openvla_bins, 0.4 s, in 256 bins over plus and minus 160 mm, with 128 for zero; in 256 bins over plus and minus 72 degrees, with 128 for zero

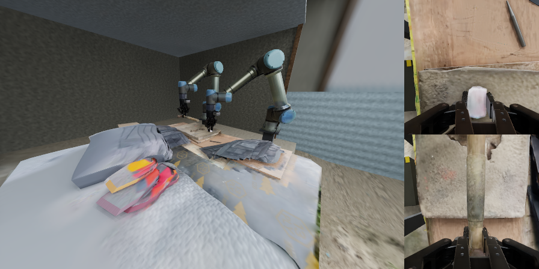R -183 -187 1179, 0 94 35, -76 22 -61, 22. L 69 -39 995, -1 94 34, -75 22 -62, 31. Camera 358, 1 -94 -35

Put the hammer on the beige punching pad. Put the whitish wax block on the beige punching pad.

132 130 124 128 128 128 0 130 108 107 128 123 126 166
